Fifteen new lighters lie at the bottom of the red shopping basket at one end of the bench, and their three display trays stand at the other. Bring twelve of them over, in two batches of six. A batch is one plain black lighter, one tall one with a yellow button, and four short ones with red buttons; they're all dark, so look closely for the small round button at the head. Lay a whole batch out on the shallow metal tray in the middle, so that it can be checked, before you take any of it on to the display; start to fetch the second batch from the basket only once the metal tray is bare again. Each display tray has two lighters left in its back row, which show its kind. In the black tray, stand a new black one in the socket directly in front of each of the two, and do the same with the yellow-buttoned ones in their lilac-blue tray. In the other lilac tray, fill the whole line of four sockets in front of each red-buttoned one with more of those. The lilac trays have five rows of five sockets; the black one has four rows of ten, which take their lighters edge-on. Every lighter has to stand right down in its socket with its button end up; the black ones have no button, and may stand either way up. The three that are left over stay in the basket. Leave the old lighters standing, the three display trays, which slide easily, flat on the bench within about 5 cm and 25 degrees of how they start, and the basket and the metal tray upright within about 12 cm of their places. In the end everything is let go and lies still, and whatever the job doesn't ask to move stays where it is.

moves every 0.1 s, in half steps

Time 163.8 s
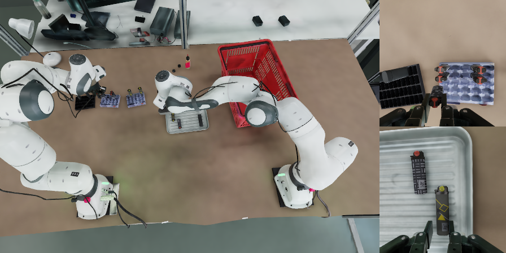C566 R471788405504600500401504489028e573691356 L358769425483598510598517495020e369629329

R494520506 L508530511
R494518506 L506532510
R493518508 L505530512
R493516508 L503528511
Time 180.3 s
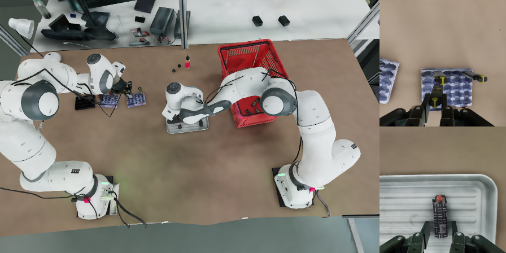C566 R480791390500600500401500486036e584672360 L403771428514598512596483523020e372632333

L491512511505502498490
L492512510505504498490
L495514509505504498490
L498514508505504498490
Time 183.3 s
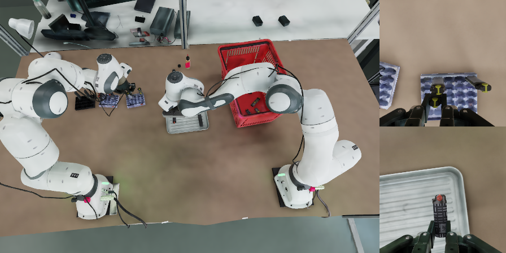C566 R474777393490599497400490499019e587668360 L403775429503599510598495520020e377634336

R453362522461562542490 L506504506492494510490
R454378518454562541490 L503502506494494506490
R454388513450562541490 L502500505495494504490
R455398507446560539490 L500500504495494504514
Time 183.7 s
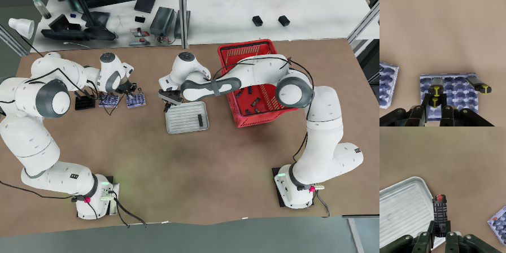C566 R465755399464592485412472537019e595664364 L404776430501600508598498520020e378635338

R456404505442558539490 L501500503496494503512
R460416503438556537490 L501498503498494503512
R460424503434554537490 L501498503498496503505
R464436503430550536490 L501480503
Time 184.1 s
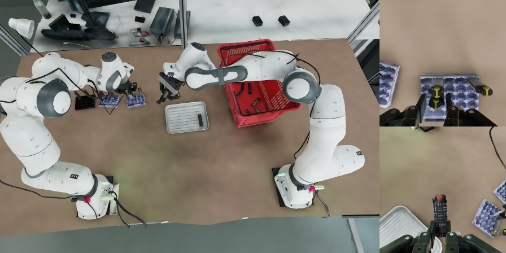C566 R460743400444579475431473568019e602665367 L404776430499600507597499522032e378636338

R466444504425548536490 L501464503
R470454504421544536490 L500432500
R475458504419542535490 L499404497
R482468504441530529490 L519378474506512497514
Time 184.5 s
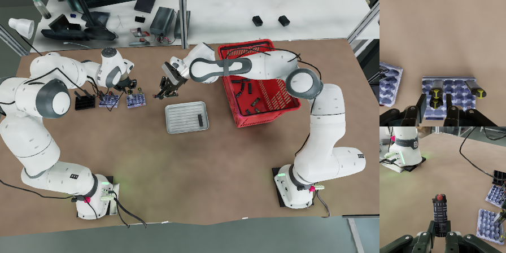C566 R457738401428560464451492587019e607671373 L404770433498600507597501523033e378634336

R487474502462518520490 L539360451510526494514
R489476499479510513490 L562364425517548489513
R491474495485506510490 L570374402522562485500
R490472497491506509490 L572388391523570483500
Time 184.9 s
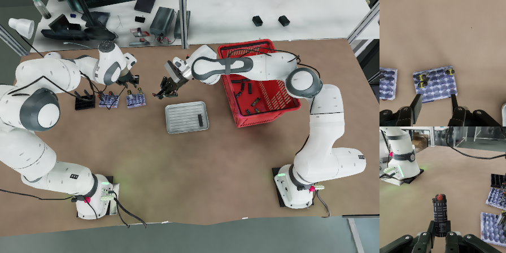C566 R456737401424553462455499589019e609675375 L415752428504599514600496500046e378627322

R494476499491506509490 L566396390529574482500
R498484499493504508490 L561402394530574482500
R503494499495502504490 L561404399532574483500
R504500500 L561404401534574484500
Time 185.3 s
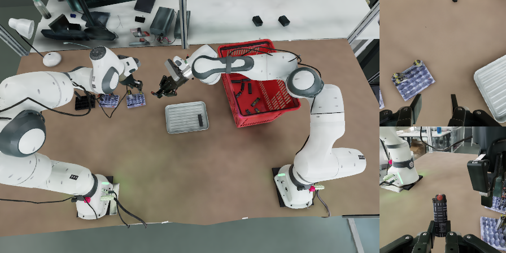C566 R455735401422550462457501590019e610675375 L427739416519596521592490462046e376622305

L562402404534574484500
L557406410536574484500
L551410416536574484500
L545420422535572483500
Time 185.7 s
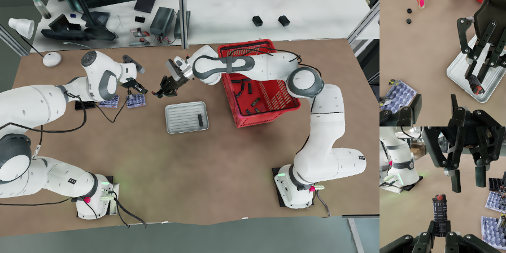C566 R455735401422550462457502590019e611675376 L439726405535590524569492428046e373620291

L545430427535572483500
L545464443527556485500
L548496455518540487500
L540524474511522492500
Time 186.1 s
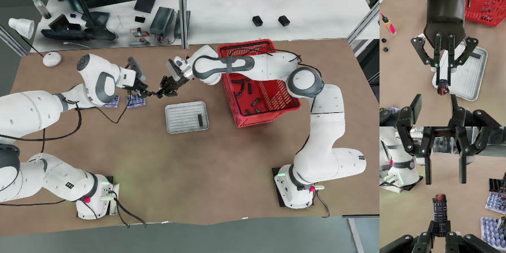C566 R455735401422549462457501590019e611676376 L448721398547585521545497411046e369620287

L530540491508510493500
L518544508507502495500
L510544515506500497500
L501530514505498498500
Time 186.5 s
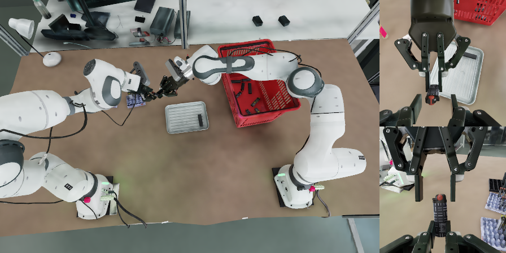C566 R455735401422549462457501590019e611676376 L452726397549585520542498409046e370620290

L498514512506498497500
L496502511506498497500
L497496510507498495500
L495498509506498497500
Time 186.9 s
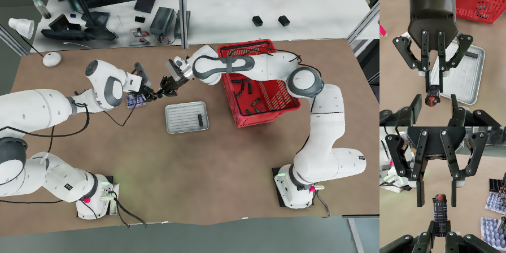C566 R455735401422549462457501590019e611676376 L453727398548585521543498410046e371620292

L495498509506500497500
L495500504
L495502502
L494504499
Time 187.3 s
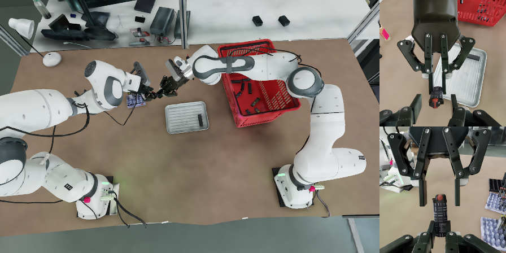C566 R455735401422549462457501590019e611676376 L452727399550584523542499409046e371620292

L495504497
L497504496
hold
hold
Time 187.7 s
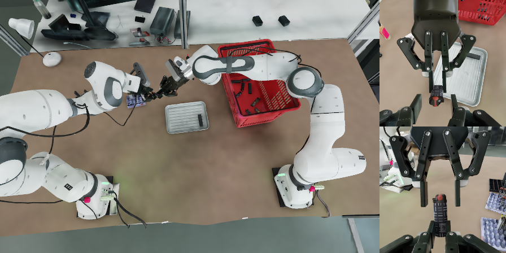C566 R455735401422549462457501590019e610676376 L452728398549584523543500409046e371620292

hold
hold
R500500500 L501498498500500500460
L499498497500500500460
R501498498 L499498497500500500460
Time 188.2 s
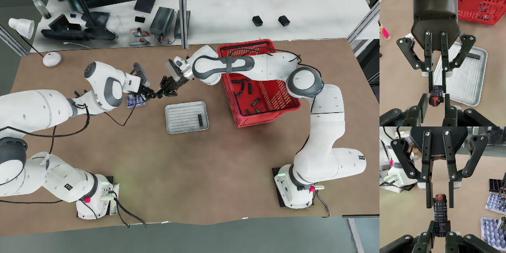C566 R455735401422549462457501590019e610676376 L452728398549584523542500409024e371620292

L499498497500500500472
L499498497500500500481
L499498497500500500481
R501498498500500500515 L499498497500500500481
